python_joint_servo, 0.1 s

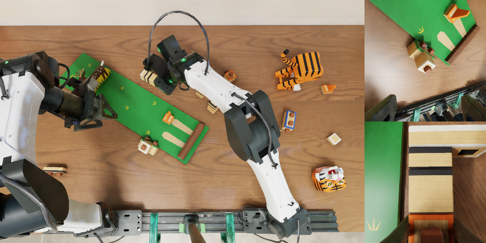R joints 35 143 118 -38 -15 -22, 466 104 50, 24 44 -86, 86 -51 -3, 31. L joints 15 97 82 -86 31 8, 277 240 190, -3 -53 -85, 21 -83 51, 58. Camera 65 33 784, 33 -1 -95, -1 -100 0
right.servo_j([0.615, 2.498, 2.057, -0.658, -0.255, -0.378])
right.gripper.move(0.031)
left.servo_j([0.255, 1.701, 1.439, -1.506, 0.534, 0.132])
left.gripper.move(0.058)

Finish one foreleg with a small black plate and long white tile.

right.servo_j([0.625, 2.545, 2.033, -0.613, -0.227, -0.381])
right.gripper.move(0.000)
left.servo_j([0.260, 1.689, 1.421, -1.509, 0.520, 0.133])
left.gripper.move(0.059)
